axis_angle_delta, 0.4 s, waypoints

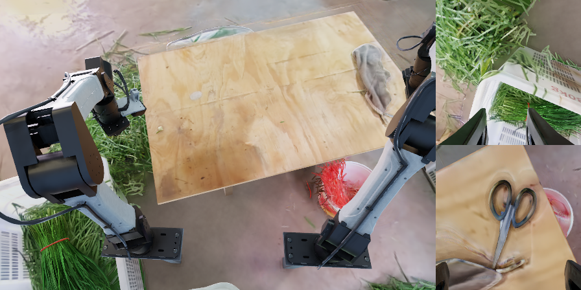R 397 -514 596, 0 -35 -94, -99 14 -5, 88. L 313 363 560, 11 25 -96, -72 -64 -25, 31. Camera -87 3 1220, 47 6 -88, 4 -100 -4

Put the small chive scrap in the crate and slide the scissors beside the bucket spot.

right position: 0.2 -5.5 -2.3; rotation: 0.27 0.72 -0.64 4.2; gripper: 8.7
left position: 1.5 -7.0 0.0; rotation: -0.75 0.46 -0.48 13.5; gripper: 3.2
